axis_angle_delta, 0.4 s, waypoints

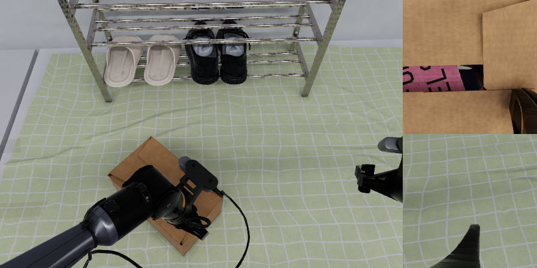R 267 -324 210, 65 -9 -76, -13 -99 1, 80. L 216 76 127, 14 -17 -98, -72 -69 2, 0. Camera 6 50 777, 54 -2 -84, -3 -100 0

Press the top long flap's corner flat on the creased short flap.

right position: 0.0 0.0 0.0; gripper: 8.0
left position: -0.5 2.3 3.9; rotation: -0.15 -0.30 0.94 2.9
